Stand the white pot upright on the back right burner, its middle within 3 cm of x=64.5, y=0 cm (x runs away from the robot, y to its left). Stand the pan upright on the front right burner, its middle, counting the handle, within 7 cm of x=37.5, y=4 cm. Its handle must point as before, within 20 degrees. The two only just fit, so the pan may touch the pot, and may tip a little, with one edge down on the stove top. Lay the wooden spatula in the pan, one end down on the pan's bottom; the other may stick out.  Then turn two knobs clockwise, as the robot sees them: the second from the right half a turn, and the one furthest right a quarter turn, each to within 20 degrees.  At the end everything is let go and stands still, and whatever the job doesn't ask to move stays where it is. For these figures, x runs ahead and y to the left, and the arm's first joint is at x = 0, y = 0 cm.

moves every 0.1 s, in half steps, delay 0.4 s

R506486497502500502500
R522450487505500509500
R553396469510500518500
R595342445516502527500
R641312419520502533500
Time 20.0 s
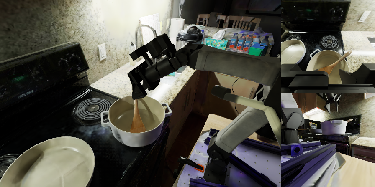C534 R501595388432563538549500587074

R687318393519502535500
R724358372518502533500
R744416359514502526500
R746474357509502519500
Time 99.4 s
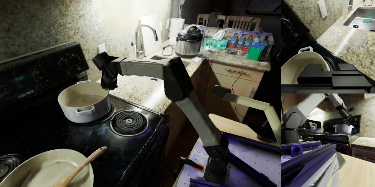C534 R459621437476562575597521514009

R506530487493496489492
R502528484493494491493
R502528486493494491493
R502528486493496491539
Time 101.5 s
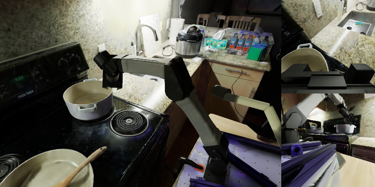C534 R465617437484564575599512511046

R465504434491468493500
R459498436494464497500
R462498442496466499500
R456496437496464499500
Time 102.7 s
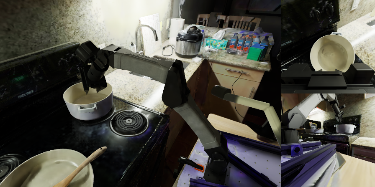C534 R447606407452570553583516554046

R465502432499464504500
R466508429498462502500
R470510437500466502500
R471514431498464500500
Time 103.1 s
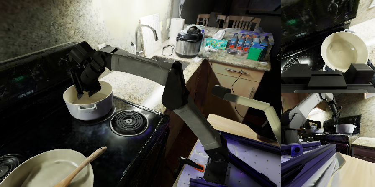C534 R441605396443570542571518568046

R472522427498462498500
R476524438498466498500
R477530432496464497500
R480532428496462497500
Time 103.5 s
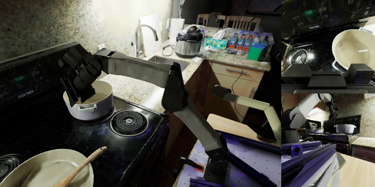C534 R437606384436571529557519580046

R483530435496466497500
R488540430497466495500
R490548430497466494500
R491550434497468494500
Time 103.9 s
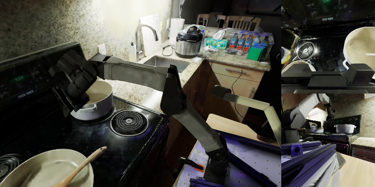C534 R434609373433573515542521588046

R492538456497476495500
R495534467497480495500
R498530473499484496500
R498528473499484496500
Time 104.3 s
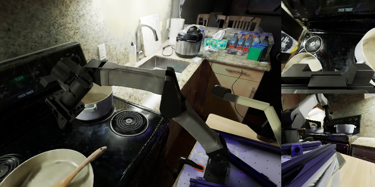C534 R433613361434575501526522594046

R499526476498486498500
R499524476498488498500
R501524480499490496500
R498520484500492498500
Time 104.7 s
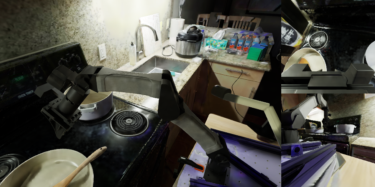C534 R432617355436576492516524596046

R498518486500492498500
R498520486500492498500
R498520488500494498500
R499518494
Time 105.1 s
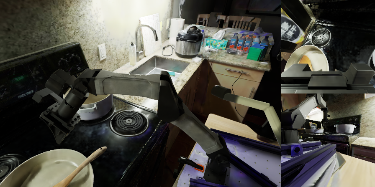C534 R432620351437577487510525596046

R498516498
R498516502
R498516502
R498516502
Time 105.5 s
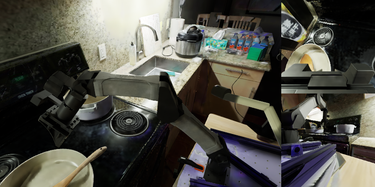C534 R432620349438577484507526596046

R498514502
R498512502
R498506502
hold
R498496502
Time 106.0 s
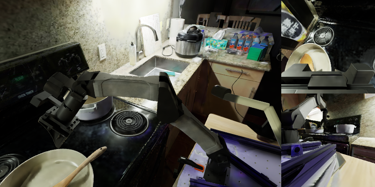C534 R433621348439577483506526596046

R497492504
R498494502
R500494502
R500494502
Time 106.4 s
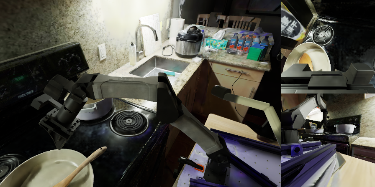C534 R433623348440578483507526596046

R500494502
R500494502
R500494500
R500494500
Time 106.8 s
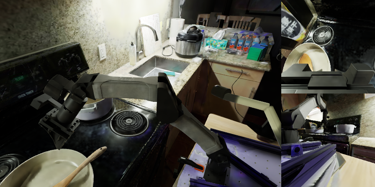C534 R432623348439578484507525596046

R500494500
R500494500
R500494500
R500494500
R500494500
R500494500
R500496500
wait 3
R501524496
R499544492498498500500
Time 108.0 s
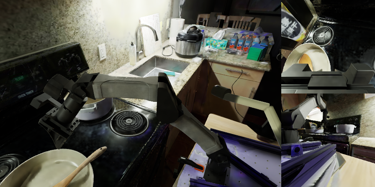C534 R432623348439577484507525597046

R499554490
R496544487
R484522488499498508500
R477510489499498510500
R479514491499498508500
R487518494
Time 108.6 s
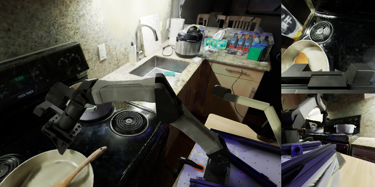C534 R433631348442580483507525596046

R489526494
R489532492
R487538492
R487542492
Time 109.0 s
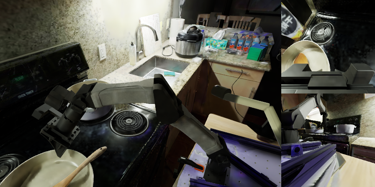C534 R431632347439578483506525597046

R487536494
R489524494
R488514496
R490510497
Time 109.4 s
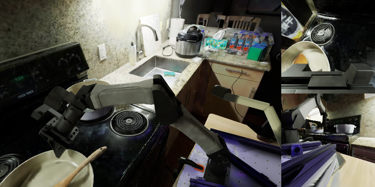C534 R430633346439577483505525597046

R490510497
R490510497
R492512497
R496512497
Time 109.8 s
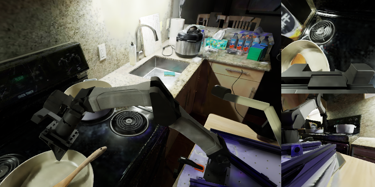C534 R430636346440578483505525597046

R498508498
hold
hold
hold
